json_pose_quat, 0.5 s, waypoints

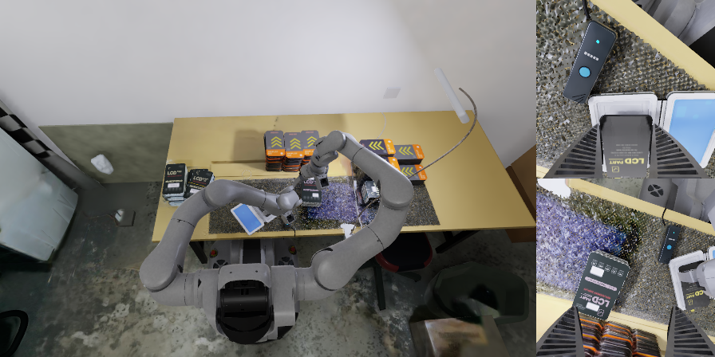R 522 -270 214, 20 6 -98, -29 96 0, 119. L 470 -97 45, 31 22 -93, -56 83 1, 65. Camera -170 -43 1379, 53 -3 -85, -5 -100 1
{"right": {"position": [0.522, -0.270, 0.214], "rotation": [0.103, -0.146, 0.984, 0.015], "gripper": 0.119}, "left": {"position": [0.470, -0.097, 0.045], "rotation": [0.184, -0.286, 0.938, 0.059], "gripper": 0.065}}

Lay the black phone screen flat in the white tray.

{"right": {"position": [0.523, -0.271, 0.214], "rotation": [0.103, -0.145, 0.984, 0.015]}, "left": {"position": [0.470, -0.098, 0.043], "rotation": [0.183, -0.286, 0.939, 0.060], "gripper": 0.058}}
